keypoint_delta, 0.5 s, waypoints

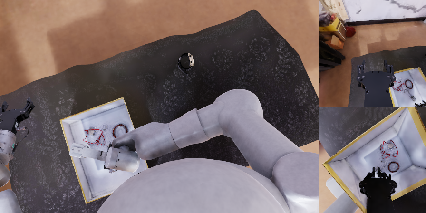R -188 1093 19, -33 94 7, 20 0 98, 11. L -452 929 177, -11 60 79, 99 -2 16, 69. Camera 1194, 0 98 18, 100 0 0

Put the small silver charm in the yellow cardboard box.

R491542491502500503500500494 L500500500
